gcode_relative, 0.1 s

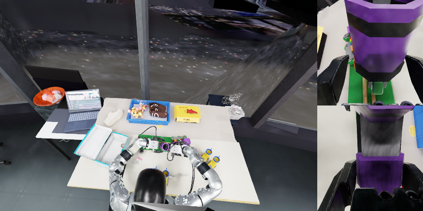R 357 -102 122, 42 55 -72, 88 -6 47, 51. L 358 -26 130, 18 -88 -44, -88 6 -47, 69. Camera -85 -15 1019, 67 5 -74, 11 -99 3

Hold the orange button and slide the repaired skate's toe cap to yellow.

T1 G91 G1 X0.3 Y-0.7 Z0.3 A0.3 B0.3 C-0.2 S10.5
T2 G91 G1 X-1.8 Y-0.7 Z1.7 A-0.2 B-0.2 C0.7 S69.6
